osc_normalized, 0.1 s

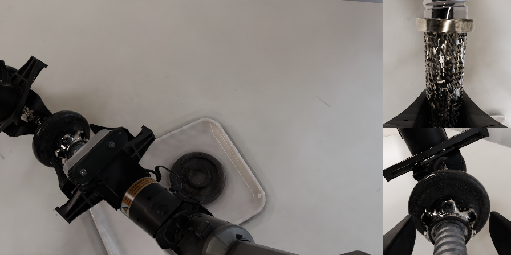R 334 174 109, 54 79 -28, 82 -57 0, 68. L 396 261 63, 16 -41 -90, 82 -45 35, 23. Camera 92 -18 647, 48 5 -88, 11 -99 0

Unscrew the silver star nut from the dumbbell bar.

[0.003, -0.002, 0.000, 0.177, 0.272, -0.095, -0.37, 0.000, 0.000, 0.000, 0.000, 0.000, 0.000, 1.00]
